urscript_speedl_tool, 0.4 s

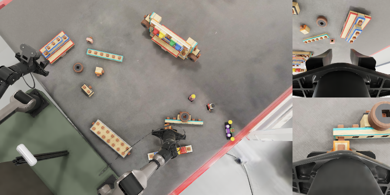R 108 1477 47, 3 88 48, 100 1 -8, 31. L -472 1287 356, 32 80 51, -84 0 54, 45. Camera 1498, 0 99 14, 100 0 0

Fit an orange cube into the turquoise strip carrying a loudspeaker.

speedl(in_tool([-0.006, 0.010, -0.005, 0.02, -0.02, -0.05]), a=5) # right
rq_move(202) # right
speedl(in_tool([0.000, 0.000, 0.000, 0.00, 0.00, 0.00]), a=5) # left
rq_move(121) # left
